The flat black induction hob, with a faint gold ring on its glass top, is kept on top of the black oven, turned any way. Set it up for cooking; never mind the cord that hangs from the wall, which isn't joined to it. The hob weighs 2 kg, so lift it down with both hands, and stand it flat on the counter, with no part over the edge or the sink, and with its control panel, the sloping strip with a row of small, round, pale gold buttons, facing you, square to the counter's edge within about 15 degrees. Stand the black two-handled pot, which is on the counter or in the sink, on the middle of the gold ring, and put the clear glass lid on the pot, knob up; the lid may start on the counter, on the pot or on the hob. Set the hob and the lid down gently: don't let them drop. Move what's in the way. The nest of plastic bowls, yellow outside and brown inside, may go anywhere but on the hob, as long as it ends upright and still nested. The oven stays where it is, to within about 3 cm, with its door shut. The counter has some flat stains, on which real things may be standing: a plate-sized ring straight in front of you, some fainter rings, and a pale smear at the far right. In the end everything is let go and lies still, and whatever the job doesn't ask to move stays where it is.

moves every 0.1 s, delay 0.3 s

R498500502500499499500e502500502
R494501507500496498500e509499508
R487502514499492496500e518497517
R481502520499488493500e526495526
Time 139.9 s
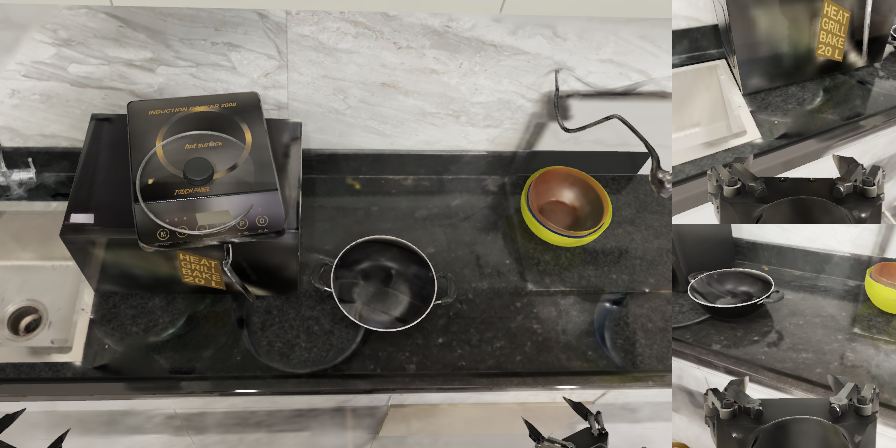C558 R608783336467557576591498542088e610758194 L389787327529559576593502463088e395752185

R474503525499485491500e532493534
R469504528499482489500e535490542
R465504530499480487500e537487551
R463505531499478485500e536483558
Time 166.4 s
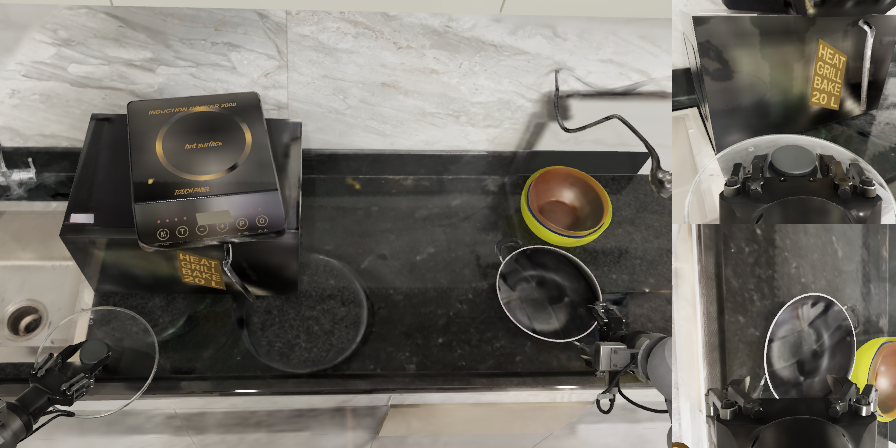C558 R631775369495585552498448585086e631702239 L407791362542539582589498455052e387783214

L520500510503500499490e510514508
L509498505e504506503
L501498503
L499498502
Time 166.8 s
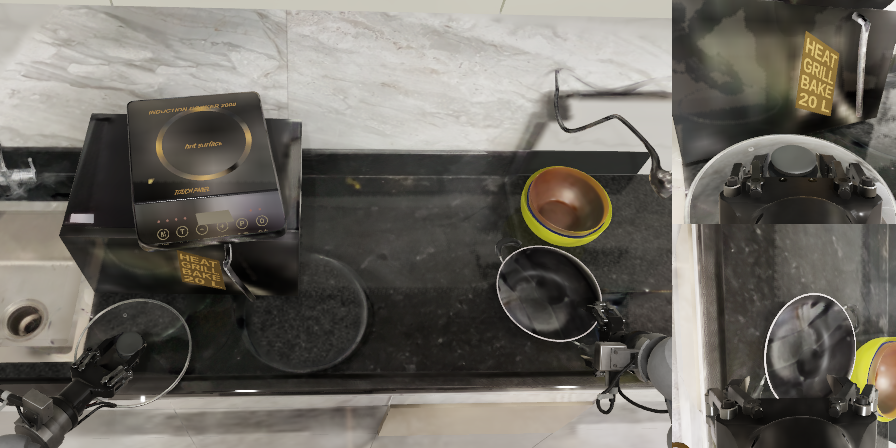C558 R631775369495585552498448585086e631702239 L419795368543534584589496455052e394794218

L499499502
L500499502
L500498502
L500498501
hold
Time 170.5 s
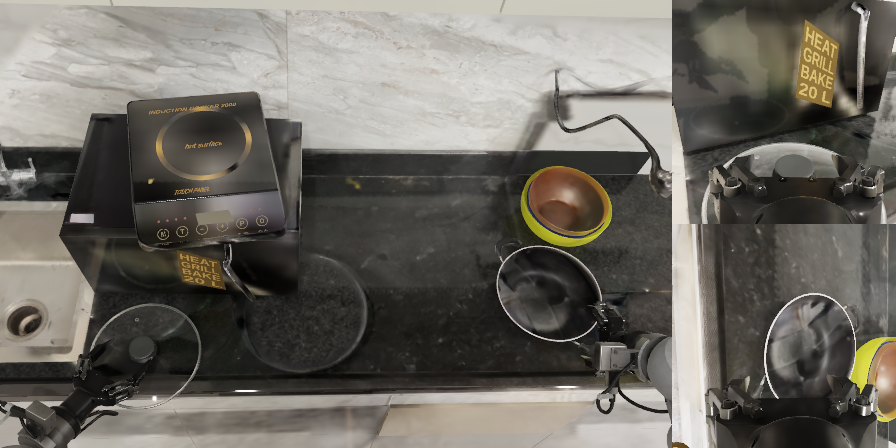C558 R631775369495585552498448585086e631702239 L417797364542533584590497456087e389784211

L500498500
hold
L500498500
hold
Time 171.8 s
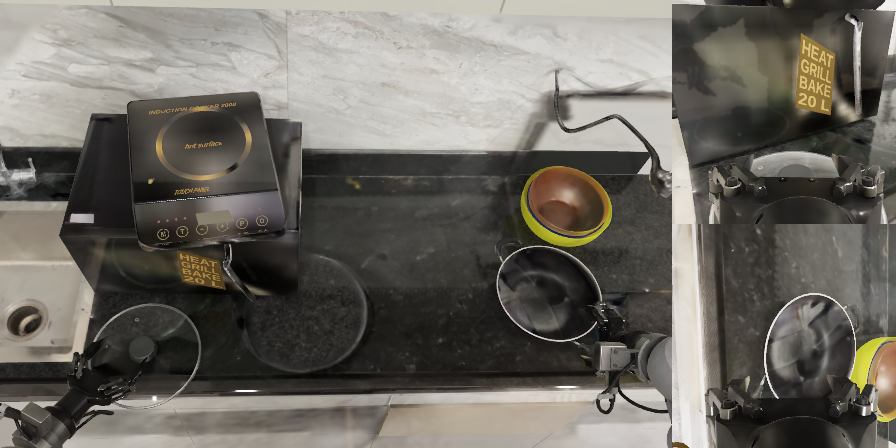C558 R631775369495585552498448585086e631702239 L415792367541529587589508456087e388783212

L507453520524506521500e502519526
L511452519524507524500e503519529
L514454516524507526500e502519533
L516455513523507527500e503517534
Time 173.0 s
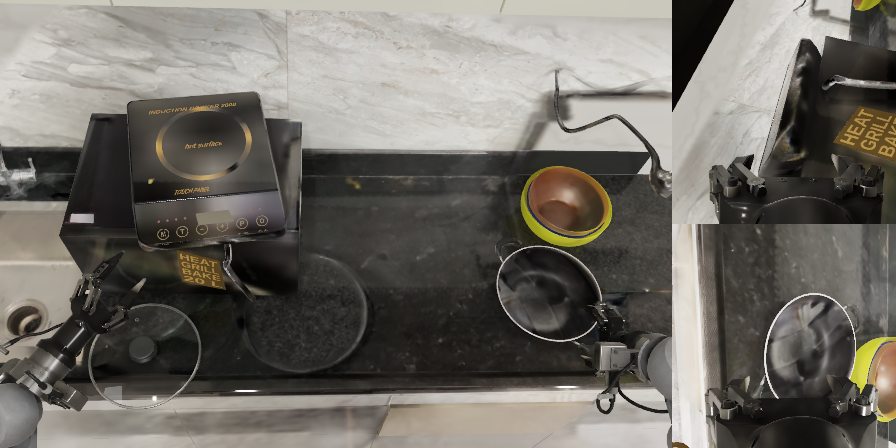C558 R631775369495585552498448585086e631702239 L427745385552498586509600497087e389799245

L501501502e501501505
L500505501
L500505501
L500505501
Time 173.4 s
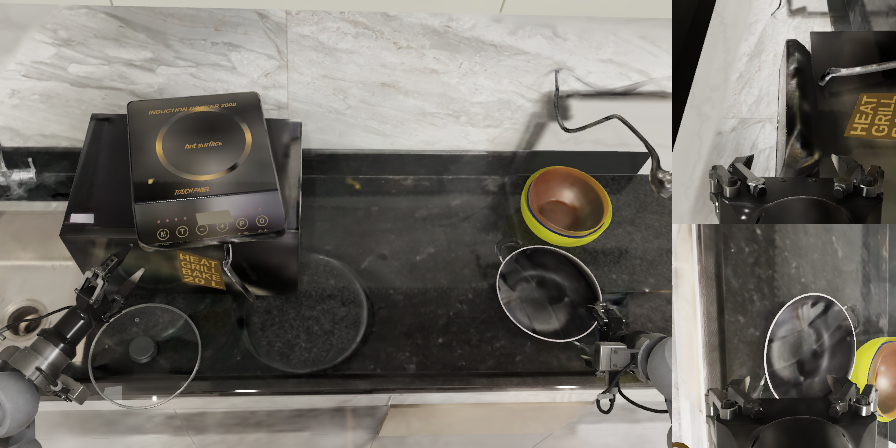C558 R631775369495585552498448585086e631702239 L427743386552499585499600502087e389799250

L500505501
L500504501
L500502501
hold
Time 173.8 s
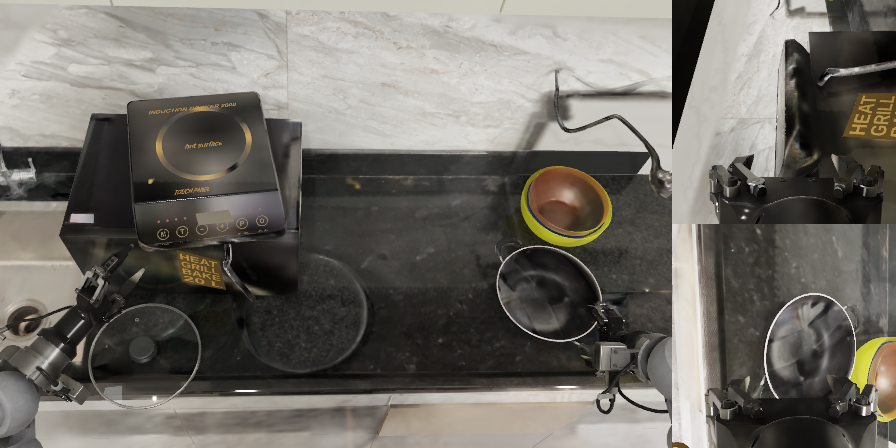C558 R631775369495585552498448585086e631702239 L427744386552500585499600501087e389799250

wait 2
L503501505
L506501510
L508500513
L508498513
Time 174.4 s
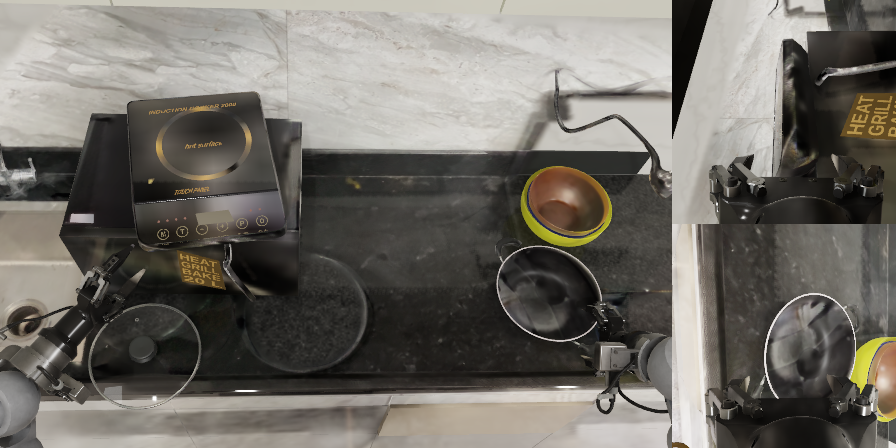C558 R631775369495585552498448585086e631702239 L428745388552501585499600500087e389799251

L508497512
L506497508
L506497508
L506497511
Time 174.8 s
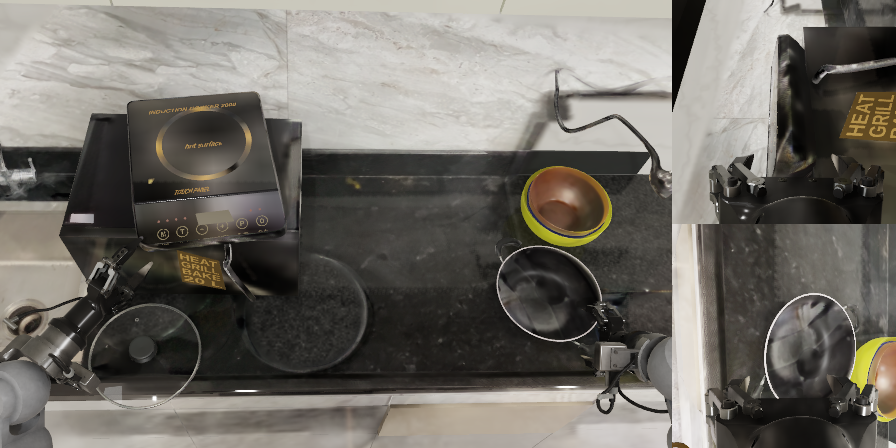C558 R631775369495585552498448585086e631702239 L431746392552502585498600499087e389799255

L508497513
L508497513
L506497508
L502496503501500499460
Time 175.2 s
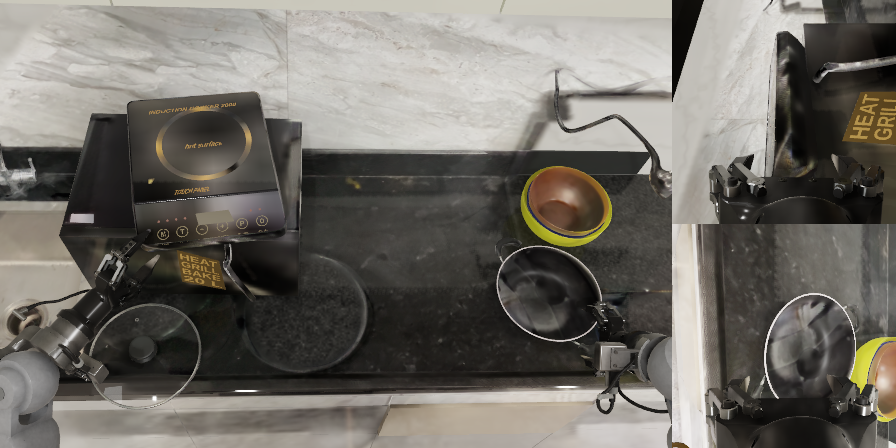C558 R631775369495585552498448585087e631702239 L433747397552502585498600499087e390799259

L500496500501500499460
L500496500501500499460
L500496500501500499475
L500496500502500500479
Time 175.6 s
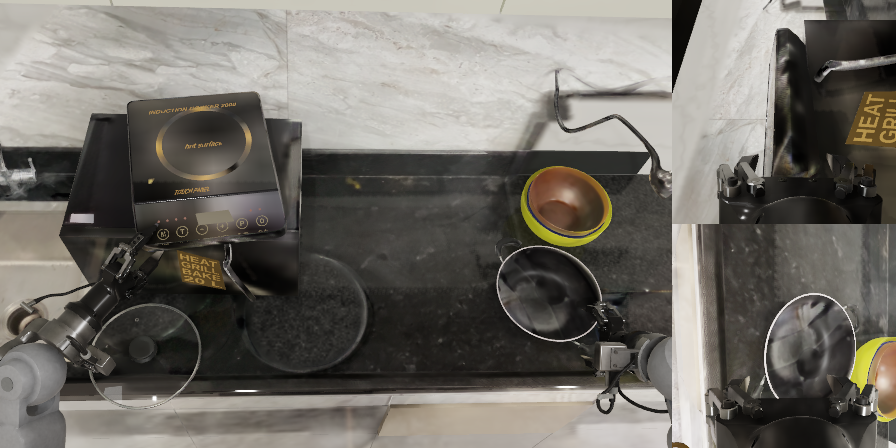C558 R631775369495585552498448585087e631702239 L434747398552501585499600499055e390799261

L500496500502500500479
L500496500501500499479
L501493500
L501489499
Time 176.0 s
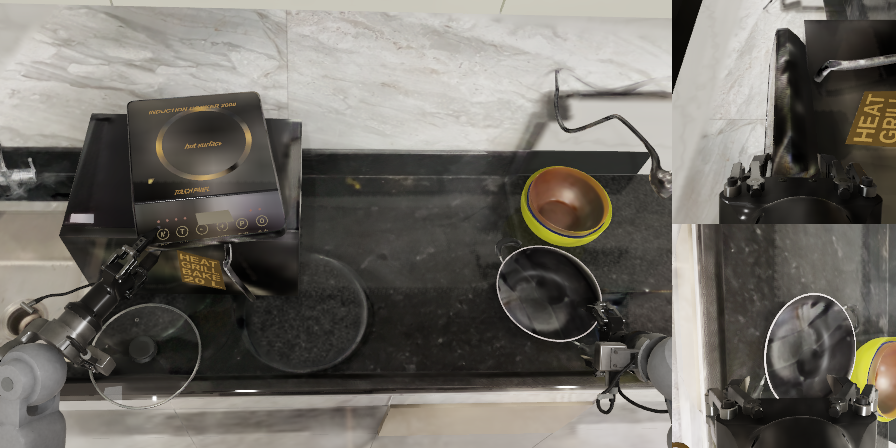C558 R631775369495585552498448585087e631702239 L434747398552501585499600500053e390799261

L500487499
L500485499
L502486498
L503487496
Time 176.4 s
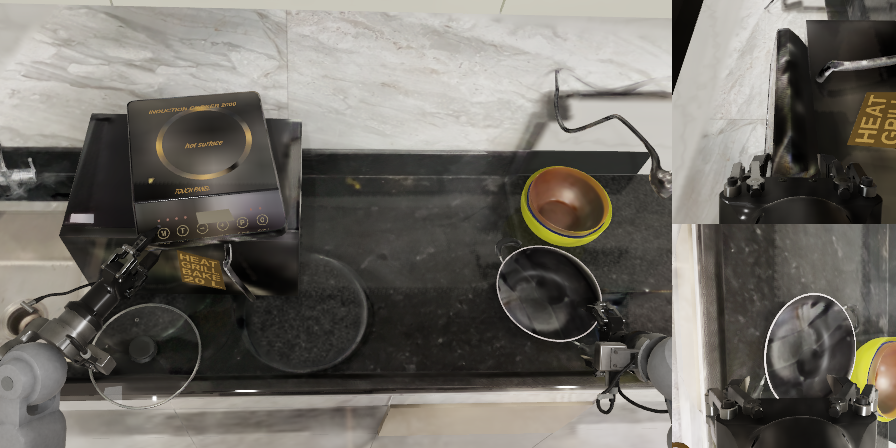C558 R631775369495585552498448585087e631702239 L435746398552501585499600499053e390799262

L505488495
L506489494
L508489492
L510489490
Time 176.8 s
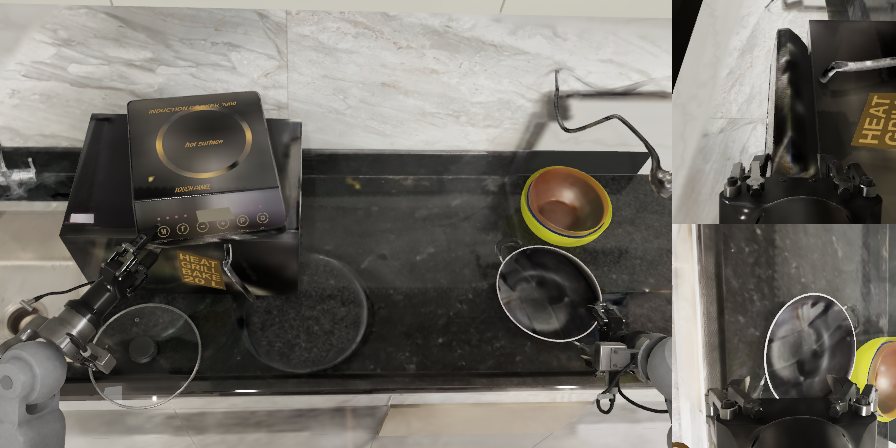C558 R631775369495585552498448585087e631702239 L435745398552502586499600498053e389799262

L513489488
L514490487
L510490490
L509490491
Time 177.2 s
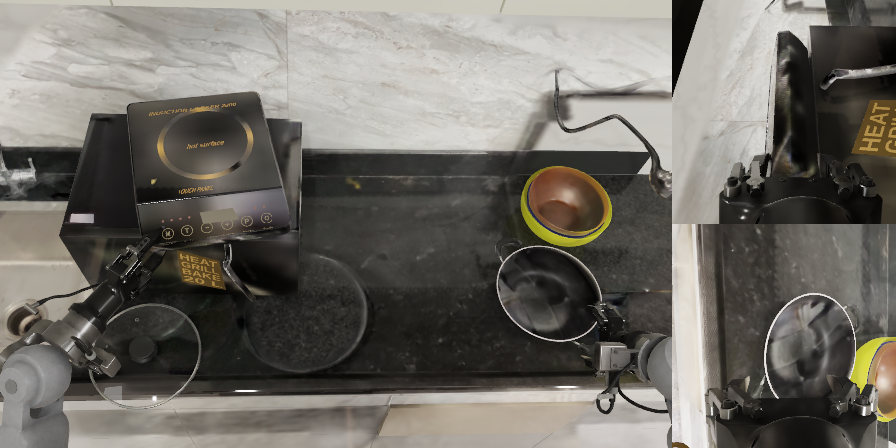C558 R631775369495585552498448585087e631702239 L438745396551502586500600498053e390799261

L511490489
L513490488
L514489488
L514490487
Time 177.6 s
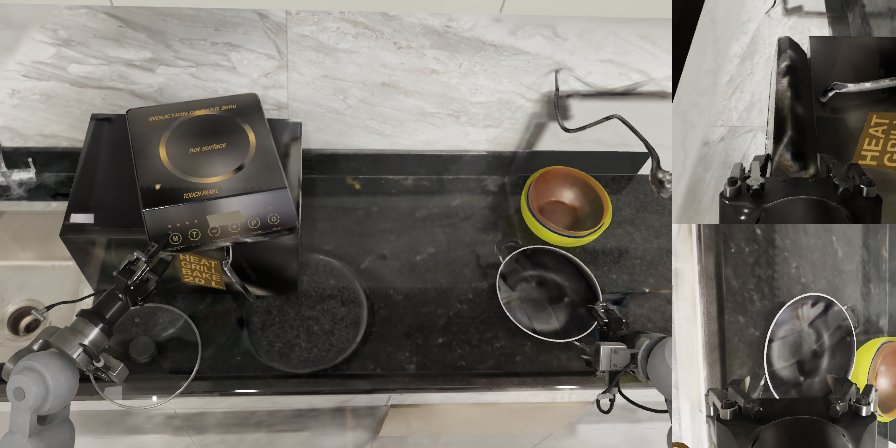C558 R631775369495585552498448585087e631702239 L442745393551502586500600498053e391800259

L516490486503501501490
L511490490
L511490490
L513490488
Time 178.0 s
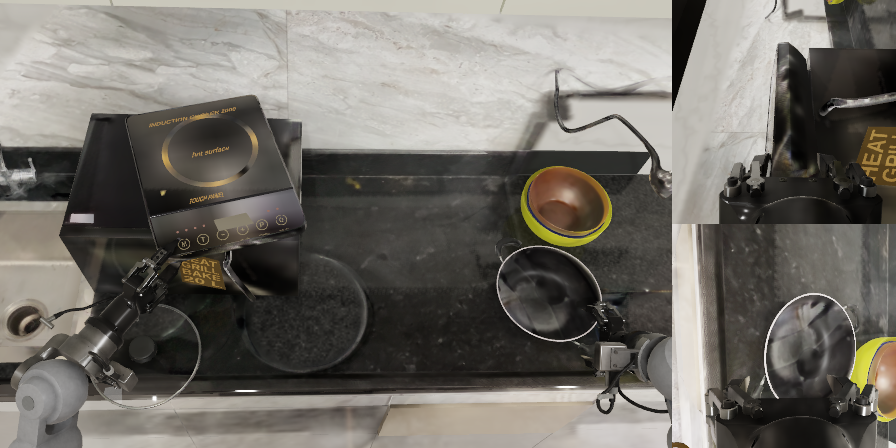C558 R631775369495585552498448585087e631702239 L446745390551502586499600498053e392801258

L516490486
L512490490
L512490490
L514490488
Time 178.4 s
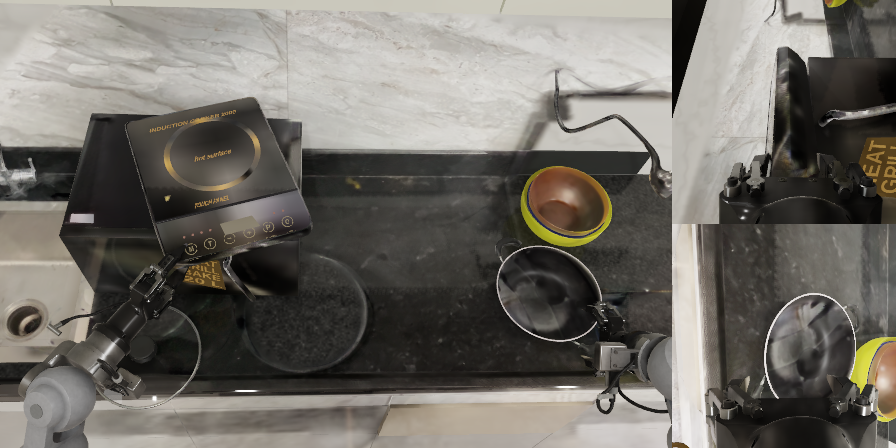C558 R631775369495585552498448585087e631702239 L449745388551502586499600498052e393802257

L517490486
L512491490
L512491490
L514491488
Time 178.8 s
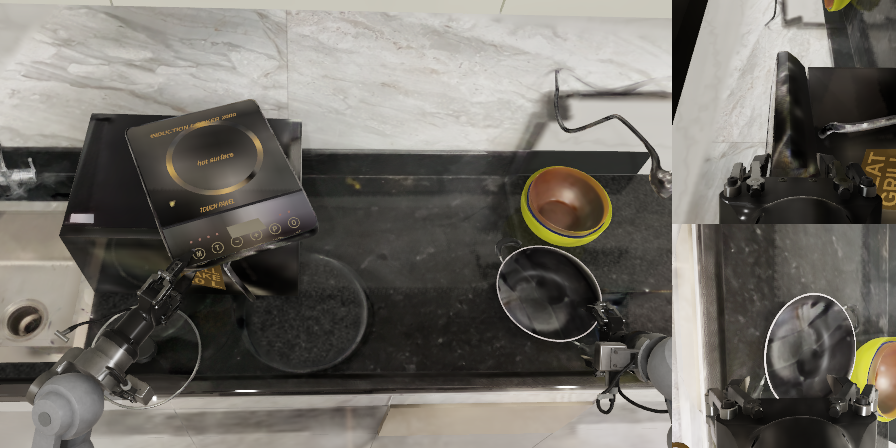C558 R631775369495585552498448585087e631702239 L453744385551502586499600498052e394803256

L517491486
L512491489
L512491489
L514491488
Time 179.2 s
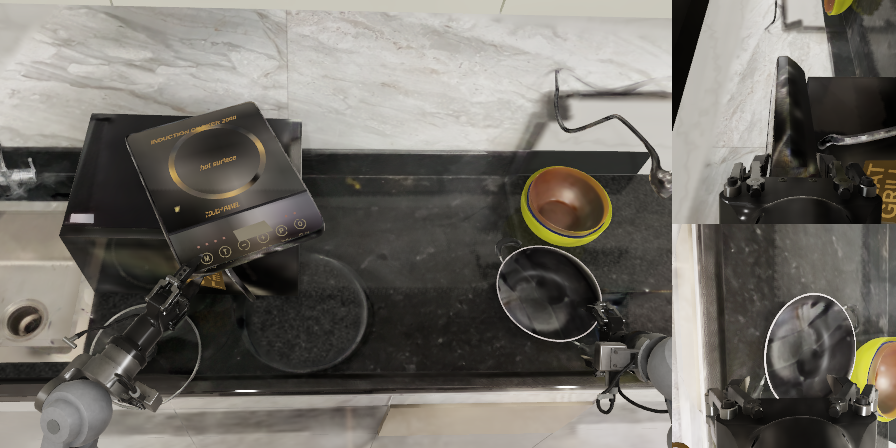C558 R631775369495585552498448585087e631702239 L456745383551502586499600498052e394804255

L516491487
L513491489
L512491489
L512491489
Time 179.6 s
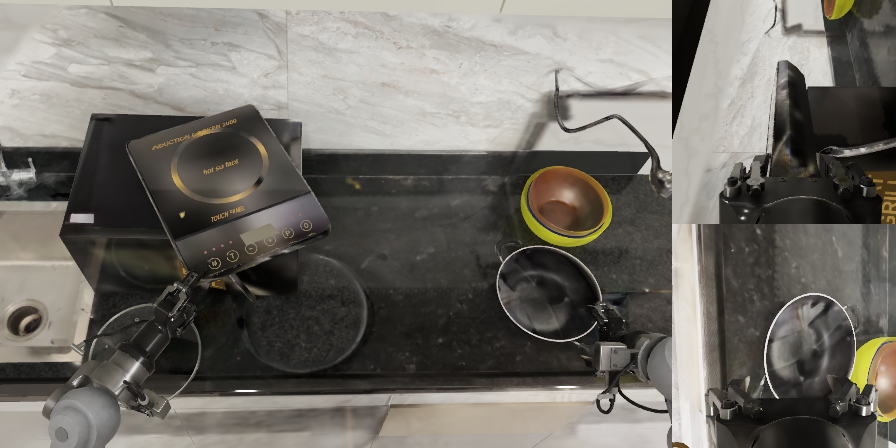C558 R631775369495585552498448585087e631702239 L460745380551502586499600498052e395805254

L513491489
L511491490
L511492490
L510492490
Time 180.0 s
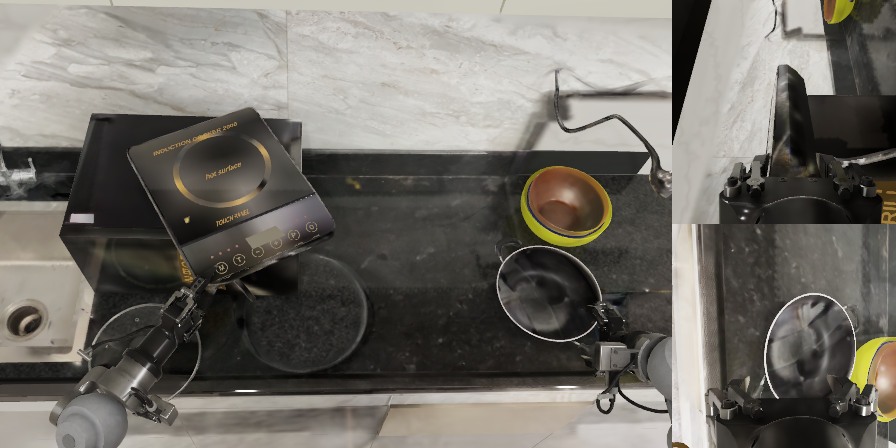C558 R631775369495585552498448585087e631702239 L462744378551502586499600498052e396805253

L510492491
L509493491
L509493491
L509493492
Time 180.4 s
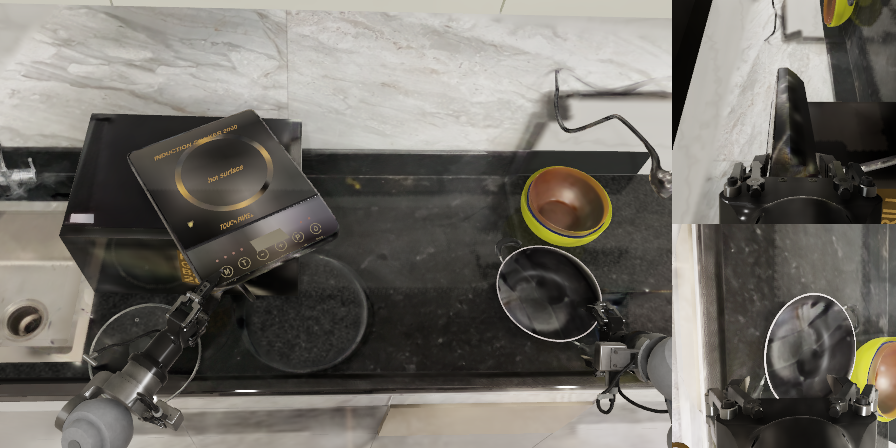C558 R631775369495585552498448585087e631702239 L465745376551502586499600499052e397805253

L508492493
L507494493
L507495493
L507496494
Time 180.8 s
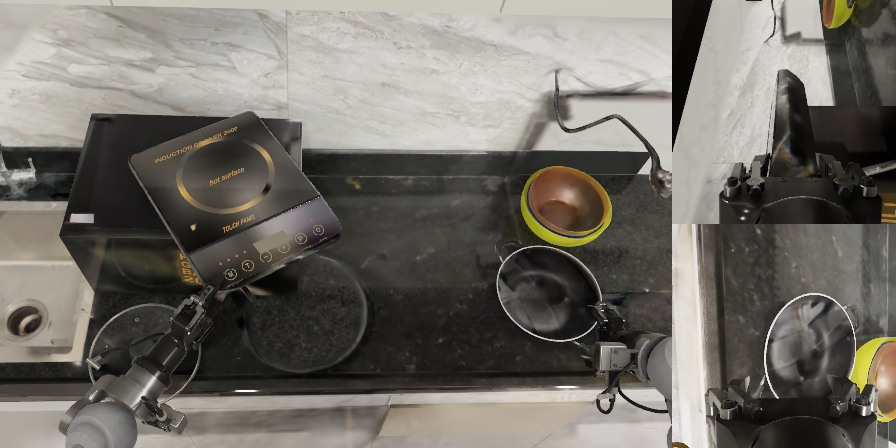C558 R631775369495585552498448585087e631702239 L466745375551502586499600499051e397806252

L507496494
L508497493
L507496493
L506497494
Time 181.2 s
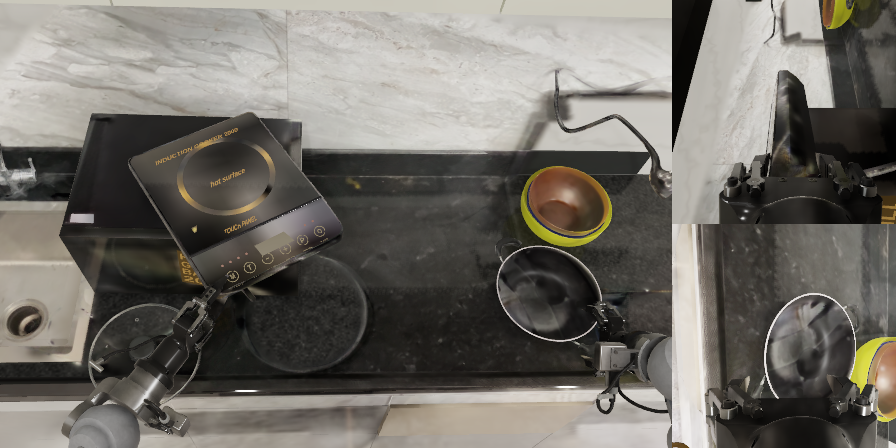C558 R631775369495585552498448585087e631702239 L467746375551502586499600499051e398806251

L505498495
L505499495
L505498495501502500537
L505497496501502500537
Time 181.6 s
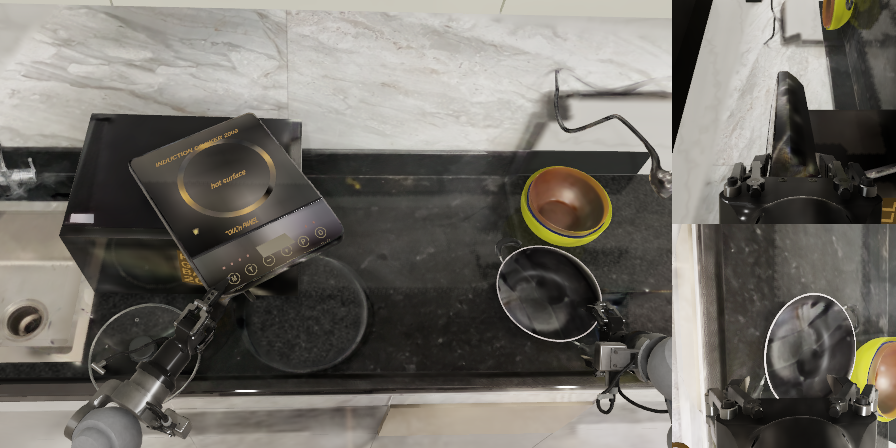C558 R631775369495585552498448585087e631702239 L467747374551501586499600499052e398807250

L502498498501500500530
L500499499501500500511
L501499499
hold
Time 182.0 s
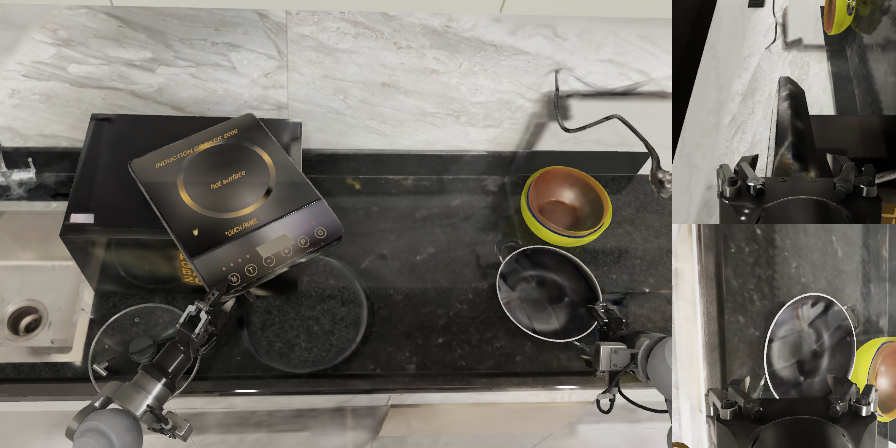C558 R631775369495585552498448585087e631702239 L468746373552500585499600500085e398807249

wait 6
R497501502e501502502
R487504509501496501500e505509506
R471508519503490503500e510520513
R457510526505487504500e513530519
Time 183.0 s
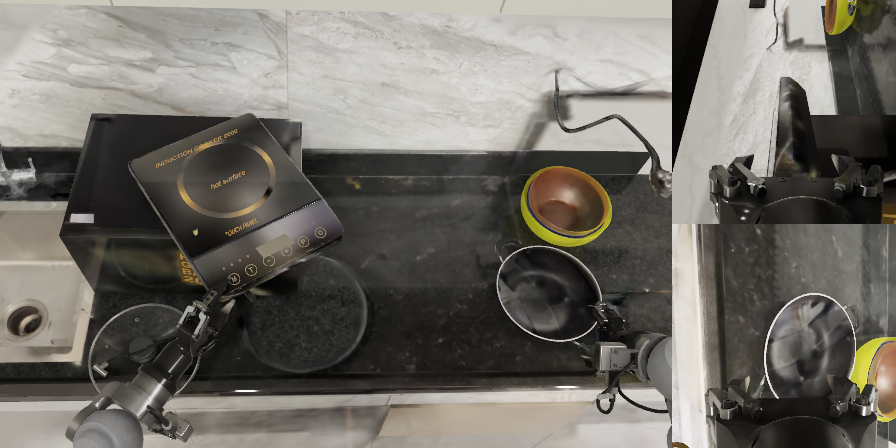C558 R631775369496585552499448585087e632703240 L468746373552500585499600501087e399807249

R446508533508484506500e515539523
R432505536510481507500e514547529
R425501537511480508500e512555533
R416495536513478510500e507561536
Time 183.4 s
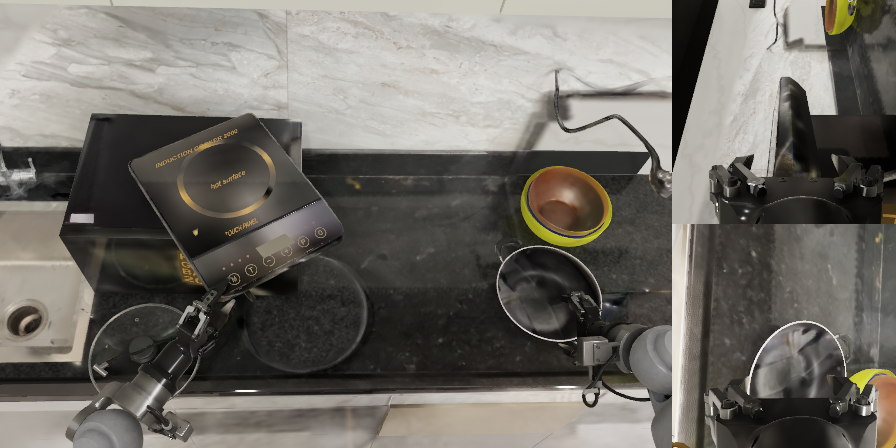C558 R611779381479580557485440579087e636717249 L468746373552500585499600501087e399807249

R414490532515479511500e501565538
R412481528517480512500e494566538
R415476521518481513500e487569537
R418472516518482513500e479569537
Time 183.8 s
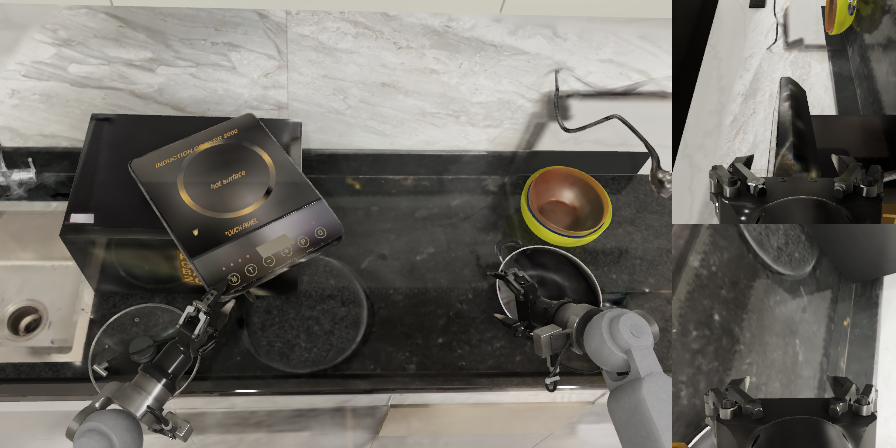C558 R582777394454566560473426561087e638738261 L468746373552500585499600501087e399807249

R425467511517484514500e472566536
R433462507517487514500e466561533
R444461505516489513500e463555529
R451463500515491513500e461549525
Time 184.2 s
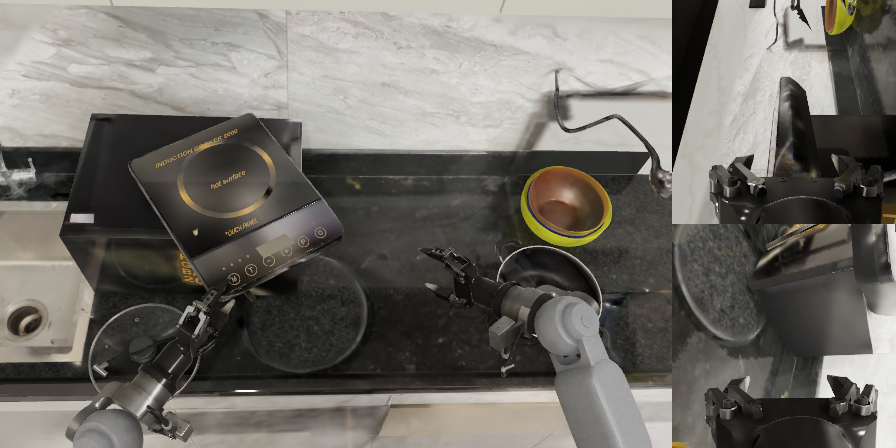C558 R545765401427536557478407530087e628768277 L468746373552500585499600501087e399807249

R461466500513493512500e461542520
R470472498511495510500e464534516
R478477498509497509500e469527512
R485483498506497506500e476519508
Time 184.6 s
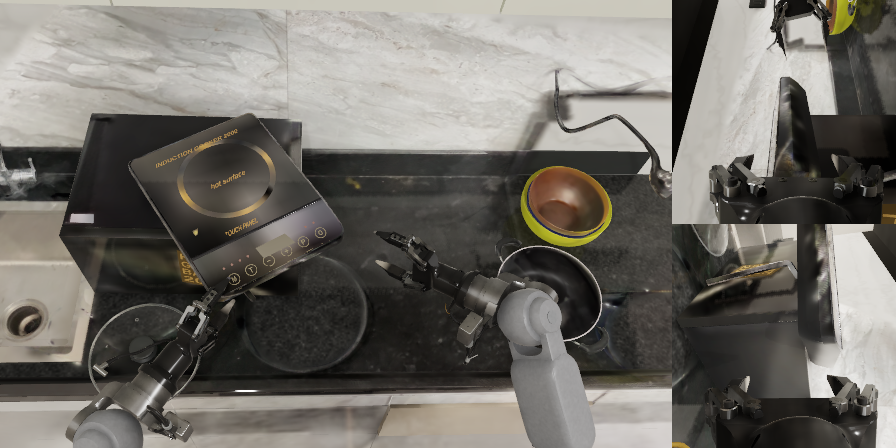C558 R526751401416512552492401508087e614787287 L468746373552500585499600501087e399807249

R491491498503498503500e486510506
R497495501e494504502
R499497500
R499498500
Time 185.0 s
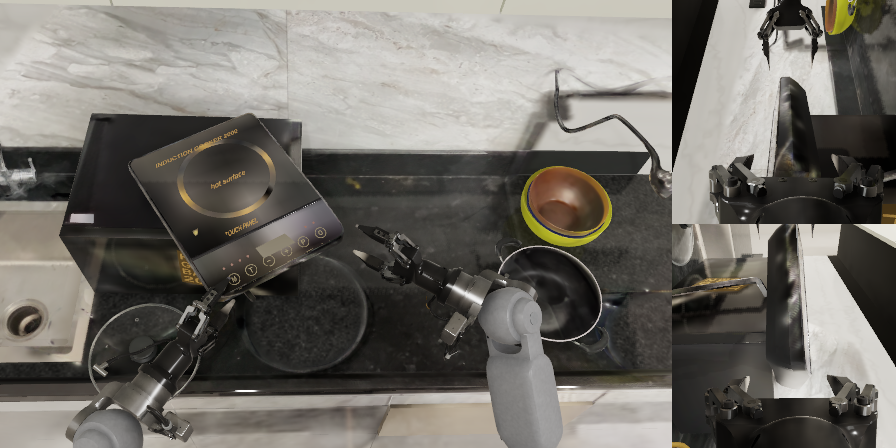C558 R520745401414502550499400501087e606794290 L468746373552500585499600501087e399807249

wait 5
R495499503 L499499505500501500500
R490500506 L497499511499503500500
R487501507 L496498515499503500500
R488501507e501496506 L496500516500503501500
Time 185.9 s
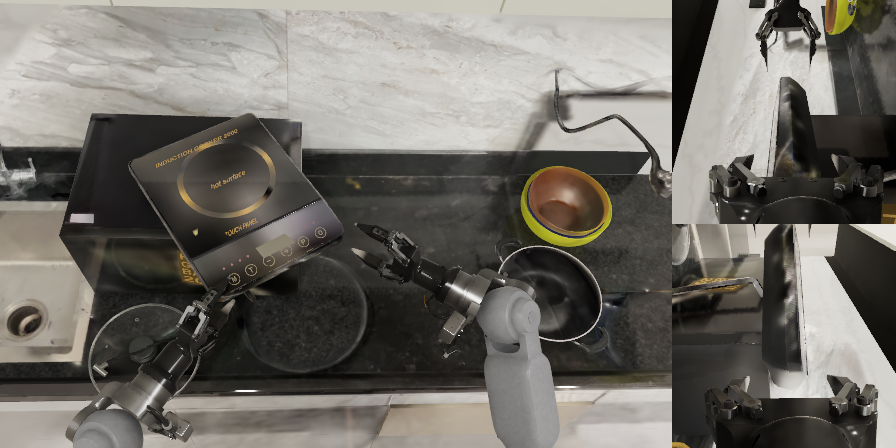C558 R520744401414501550499400500087e604795291 L468746374553500585499600501087e398807250

R488501507e503494506 L497501515500503501500
R489503508 L496500515499503500500
R488502508 L497499514500503500500
R487501507 L497499515500503501500
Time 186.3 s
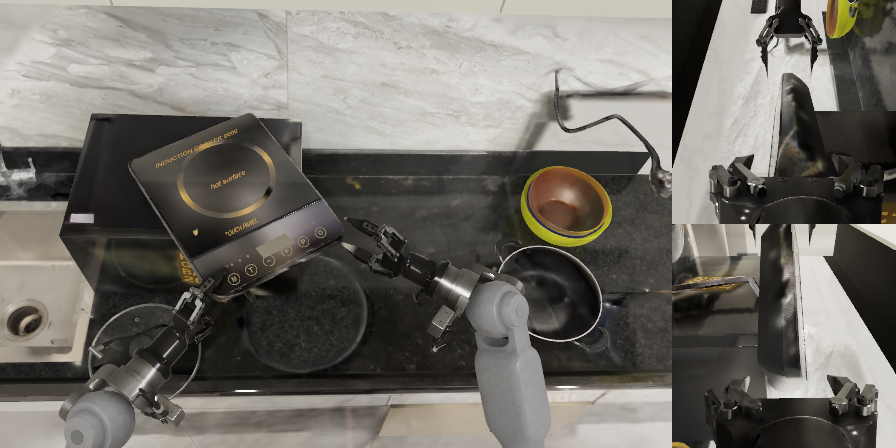C558 R514744404414501550499400500087e602795295 L467745380557500582499600501087e397805255

R492501504e503495504 L498500509
R492501505e505493504 L498500509500502500500
R491502507 L498501512499503500500
R488502507 L496501515499503500500
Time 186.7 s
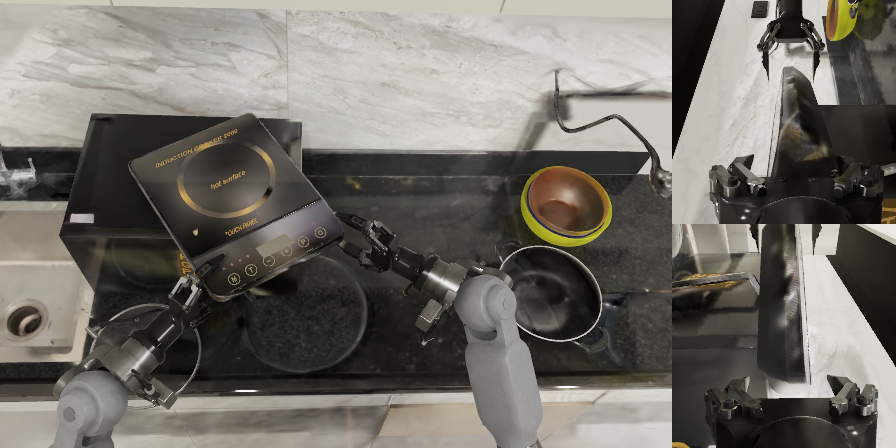C558 R510744406413501550499400500087e601794298 L465744385560499580499600501087e395804260

R488501507 L496501515500503501500
R489501507 L497502514500503501500
R490501507e501494506 L497500512500503500500
R491501506e503493505 L498500511
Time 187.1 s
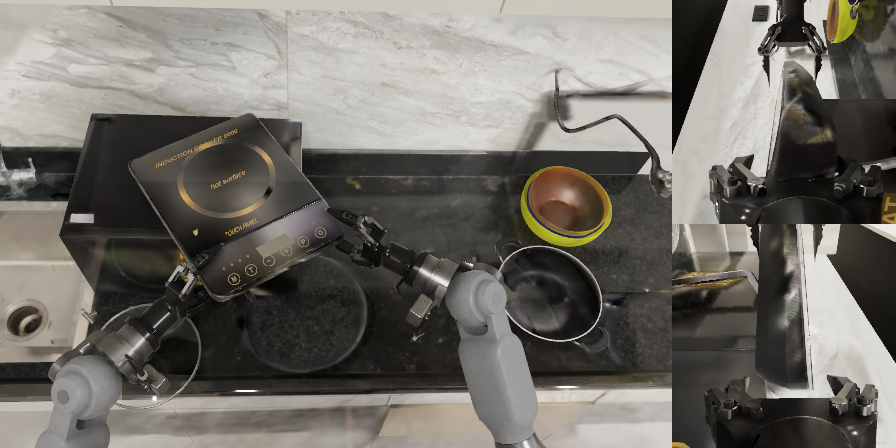C558 R505745409414501550499400500087e600792301 L464745390564500577499600501087e394802265

R493502505 L498500510499502500500
R495502504 L499500507
R497501502500500501460 L499501504500501501460
R499501501500500501460 L501503501500500501460
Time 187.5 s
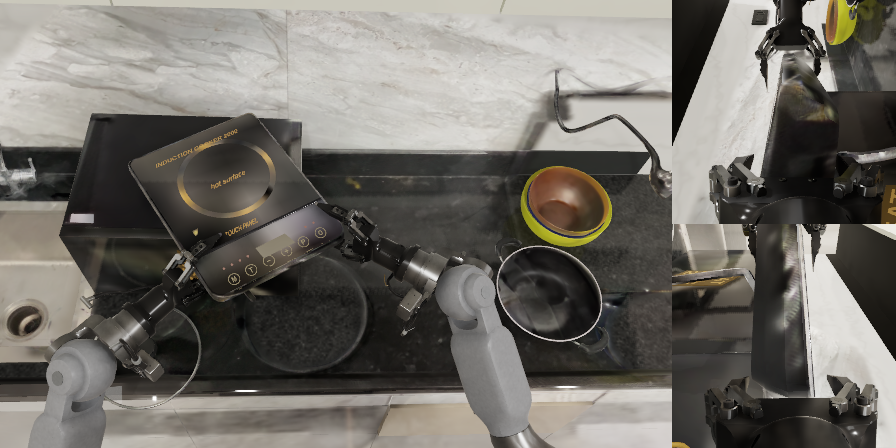C558 R502744411414501550499400500087e599791303 L463744394566499575500600501087e394801268

R500503500499500500463 L501502500500500501463
R499499499500500500481 L500498499500500500477
R499497499500500501486 L500498499500500500477
R499497499500500501486 L500498500500500500477
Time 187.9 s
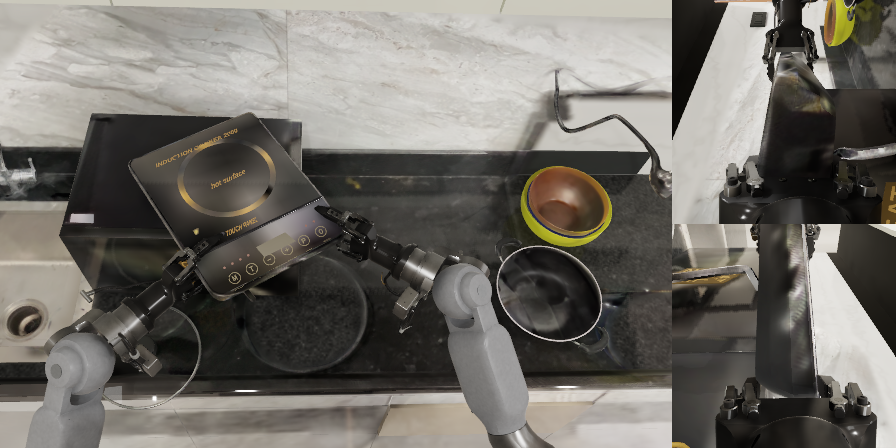C558 R502746412414501550499400501055e599791303 L463745395566500575499600501063e394801269

R499497499500500500486 L500498500
R499492499502500501490 L500493499502500500490
R499486499504499501490 L500488499504500501490
R499483499505499501490e506493503 L501485499505500501490
